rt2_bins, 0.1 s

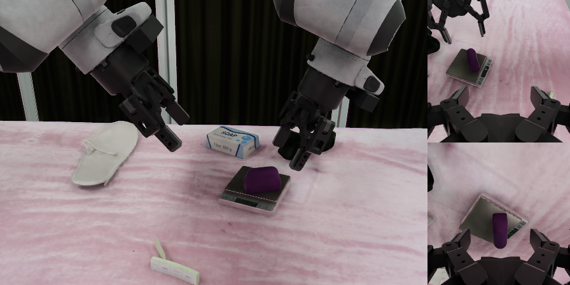R 613 -92 86, -15 40 -91, -94 -33 1, 82. L 513 79 167, 3 -64 -77, -100 -5 0, 85. Camera -133 -56 485, 88 11 -46, 13 -99 0

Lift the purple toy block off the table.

0 127 132 121 128 127 128 75 128 128 128 128 128 128 0
